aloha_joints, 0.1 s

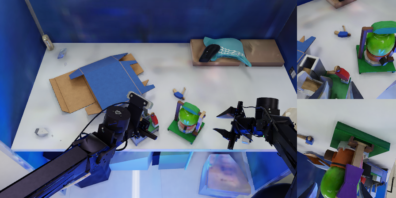R joints -12 94 61 -28 -42 102, 393 -271 102, 48 56 -68, -87 36 -32, 43. L joints -41 93 68 -3 -3 1, 387 -8 194, 68 -54 -49, -62 -79 0, 23. Camera -6 3 854, 57 -3 -82, -6 -100 0
[-0.720, 1.629, 1.178, -0.048, -0.051, 0.011, 0.27, -0.210, 1.644, 1.066, -0.486, -0.728, 1.783, 0.49]

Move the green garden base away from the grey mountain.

[-0.722, 1.613, 1.187, -0.016, -0.036, 0.021, 0.27, -0.251, 1.636, 1.127, -0.602, -0.756, 1.546, 0.50]
